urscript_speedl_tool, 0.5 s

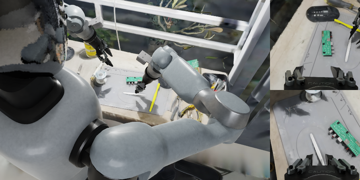R 24 935 690, -32 93 18, 54 2 84, 31. L -107 861 817, 46 88 4, 10 0 -100, 68. Camera 984, 1 80 59, 100 -1 0

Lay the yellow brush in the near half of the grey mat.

speedl(in_tool([-0.031, 0.013, -0.027, -0.25, 0.00, 0.65]), a=5) # right
rq_move(174) # right
speedl(in_tool([0.000, 0.000, 0.000, 0.00, 0.00, 0.00]), a=5) # left
rq_move(84) # left
